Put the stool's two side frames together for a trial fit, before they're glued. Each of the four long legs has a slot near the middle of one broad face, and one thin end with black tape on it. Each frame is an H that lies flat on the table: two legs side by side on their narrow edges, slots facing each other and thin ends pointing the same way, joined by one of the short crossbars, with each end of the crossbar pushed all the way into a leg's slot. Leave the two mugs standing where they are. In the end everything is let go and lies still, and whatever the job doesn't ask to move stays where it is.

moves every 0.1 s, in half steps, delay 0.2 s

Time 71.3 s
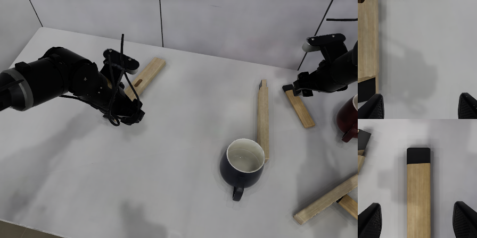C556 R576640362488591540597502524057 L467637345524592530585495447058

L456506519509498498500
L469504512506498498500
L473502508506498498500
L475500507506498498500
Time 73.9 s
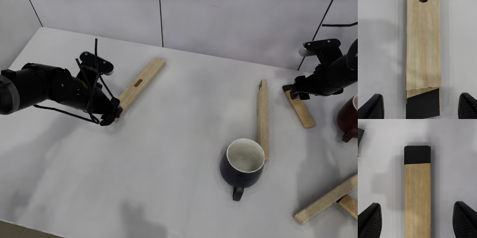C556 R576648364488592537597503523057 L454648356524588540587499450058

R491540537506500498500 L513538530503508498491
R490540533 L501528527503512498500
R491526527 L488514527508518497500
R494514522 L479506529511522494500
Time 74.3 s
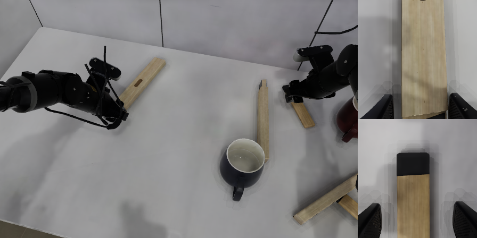C556 R576654367488592537597503523057 L456654359526588540585498448043

R495504516 L476504528512522493500
R494504512 L478506524513522490500
R496504511 L487508513508516494500
R495504509504500499460 L490512510505516494500
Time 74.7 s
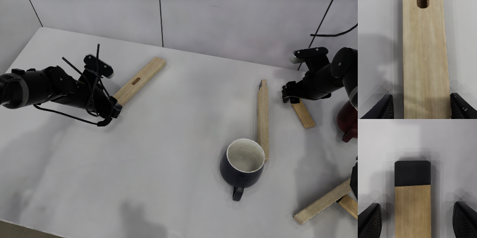C556 R575656369489592538597502523057 L453654363534584542579498439043

R495504509503500500460 L491514507504514492500
R495504509502500499460 L494514505504516492500
R495502506502500499473 L496512501502512493500
R495504504500500500473 L498512501503512490500
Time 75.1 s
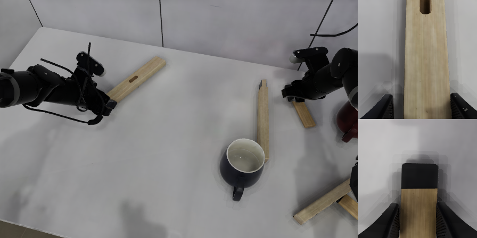C556 R575656370489591539597502523028 L449654367540580545574501433043

R497504502500500500473 L498514501505514486500
L498514501507516487500
L500512500507512487500
L504510499507508487500
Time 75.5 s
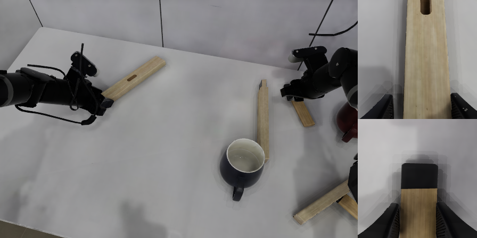C556 R575656370489591540597502523028 L448654369545576546571500430043

L508508497504506489500
L511508494501504492500
L511508494498504494460
L509508493496504495460
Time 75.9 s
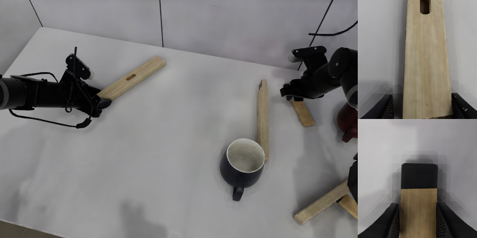C556 R575656371489591540597502523028 L447655369550572549569501428043

L509508493496504495466
L511508491496504495466
L509508493495504496466
L508508494
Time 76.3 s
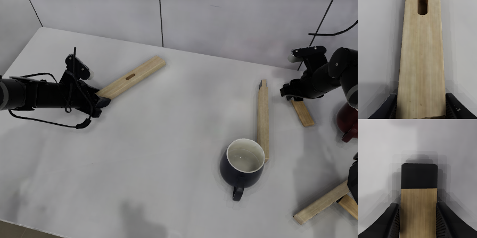C556 R575656371489591540597502523028 L447655369551571549569501428034

L506506495
L506506495
L506506495
L505506496
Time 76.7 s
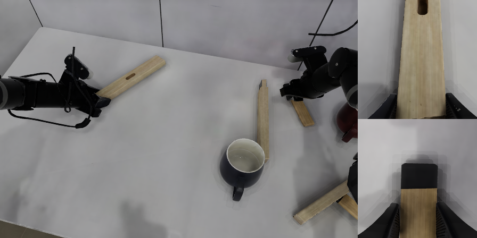C556 R575656371489591540597502523028 L447655369552571548569499428034

L505506496
L505506496
L502506496
L502504496
